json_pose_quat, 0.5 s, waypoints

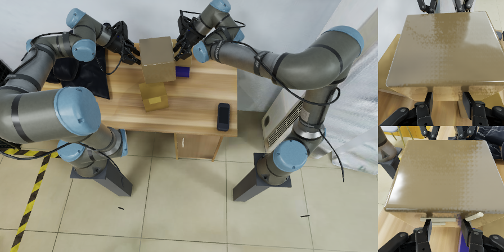R 469 53 238, -13 62 -77, 98 19 -1, 51. L 437 220 239, 13 -63 -77, -98 -20 0, 50. Camera -306 -23 1065, 44 0 -90, 4 -100 2
{"right": {"position": [0.469, 0.053, 0.238], "rotation": [0.264, -0.599, -0.726, -0.213], "gripper": 0.051}, "left": {"position": [0.437, 0.220, 0.239], "rotation": [0.216, 0.729, -0.594, 0.263], "gripper": 0.050}}

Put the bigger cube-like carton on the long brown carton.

{"right": {"position": [0.494, 0.047, 0.239], "rotation": [0.260, -0.614, -0.712, -0.220], "gripper": 0.050}, "left": {"position": [0.470, 0.210, 0.240], "rotation": [0.225, 0.714, -0.611, 0.258]}}
